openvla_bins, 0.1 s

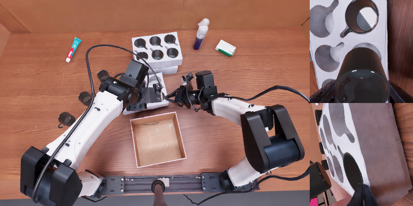R 57 -22 780, -83 0 55, 52 36 78, 0. L -59 -23 708, 15 2 99, 10 99 -4, 50. Camera 795, 0 -33 -94

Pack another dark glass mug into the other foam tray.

128 128 128 127 128 128 0 128 128 128 128 128 128 104
